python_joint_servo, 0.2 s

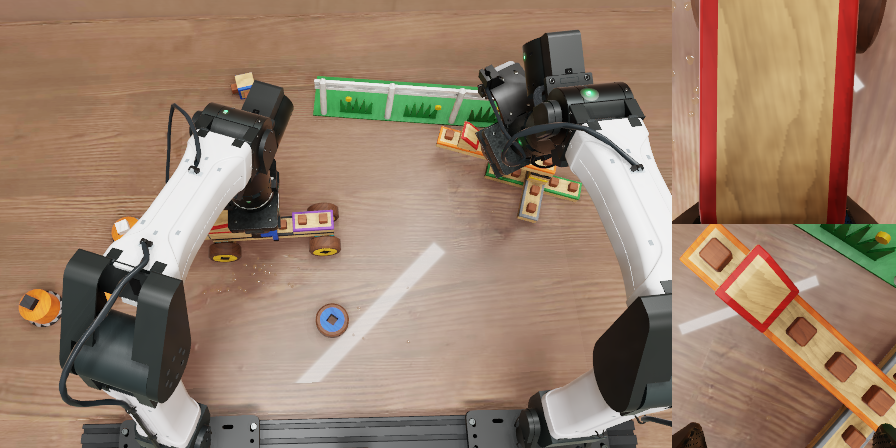R joints 5 98 85 -58 -3 -20, 396 -214 167, 35 4 -93, 40 -91 11, 58. L joints -19 105 82 -68 -1 -111, 315 144 104, -2 1 -100, 100 4 -2, 40. Camera 20 38 903, 33 -1 -94, -2 -100 0
right.servo_j([0.081, 1.717, 1.481, -1.010, -0.052, -0.349])
right.gripper.move(0.058)
left.servo_j([-0.337, 1.834, 1.426, -1.196, -0.021, -1.945])
left.gripper.move(0.040)

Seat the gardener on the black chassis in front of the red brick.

right.servo_j([0.067, 1.744, 1.539, -1.063, -0.088, -0.485])
right.gripper.move(0.057)
left.servo_j([-0.337, 1.833, 1.425, -1.195, -0.021, -1.945])
left.gripper.move(0.000)
